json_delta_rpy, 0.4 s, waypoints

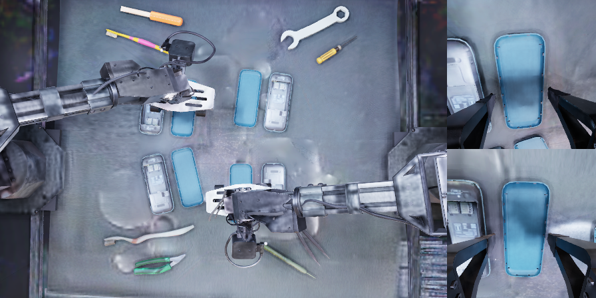R -54 -43 18, 0 -1 -100, -2 100 -1, 63. L 146 96 20, -1 1 -100, -10 -100 -1, 62. Camera -5 -17 858, 7 2 -100, 1 -100 -2

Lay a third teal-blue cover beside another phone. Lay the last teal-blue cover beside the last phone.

{"right": {"position": {"x": 8.1, "y": -68.7, "z": 57.7}, "rotation": {"roll": 0.8, "pitch": 0.1, "yaw": 0.0}, "grip": 1.00}, "left": {"position": {"x": -12.3, "y": 50.4, "z": 58.7}, "rotation": {"roll": -1.0, "pitch": -0.1, "yaw": -0.4}, "grip": 1.00}}
